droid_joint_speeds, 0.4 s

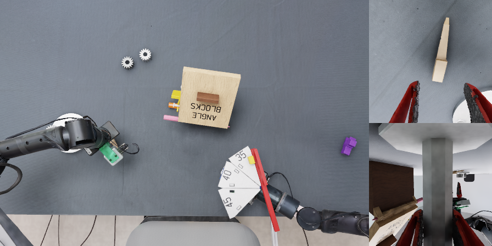R joints -28 110 -41 26 24 93, 213 -153 80, 50 79 -35, -85 53 0, 24. L joints -20 128 -53 23 84 65, 339 262 72, 0 0 -100, -61 79 0, 44. Camera 279 0 995, 11 1 -99, -2 -100 -1

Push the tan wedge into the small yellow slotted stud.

[-0.02, -0.07, -0.02, -0.20, -0.03, 0.20, 1.00, 0.00, 0.00, 0.00, 0.00, 0.00, 0.00, 0.55]
